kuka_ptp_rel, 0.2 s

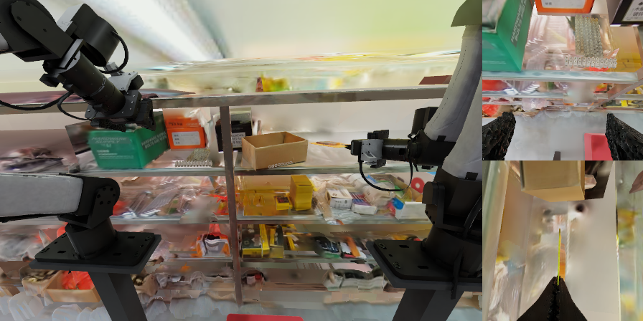R joints -22 95 15 64 -59 -99, 330 -287 413, 78 61 -16, 19 3 98, 2. L joints -13 30 45 -59 -11 -11, 189 300 519, 74 3 -67, 4 -100 0, 78. Camera -245 1 598, 93 9 -37, 8 -100 -4

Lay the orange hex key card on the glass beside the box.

R: PTP_REL {A1 0.51, A2 7.05, A3 -0.08, A4 5.58, A5 0.70, A6 -0.62}
R: GRIP(15.6)
L: GRIP(79.0)
